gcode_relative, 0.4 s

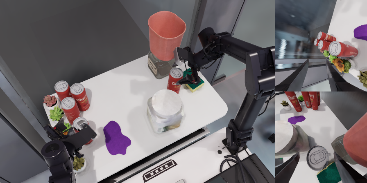R 338 -254 143, 27 65 -71, 92 -40 -2, 87. L 295 229 209, 88 -28 -37, -45 -28 -85, 49. Camera -153 191 1035, 47 -25 -85, -47 -88 0

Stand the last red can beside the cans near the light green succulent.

T1 G91 G1 X0.3 Y1.6 Z-10.1
T2 G91 G1 X0.0 Y0.0 Z0.0 A0.0 B0.0 C0.0 S47.7
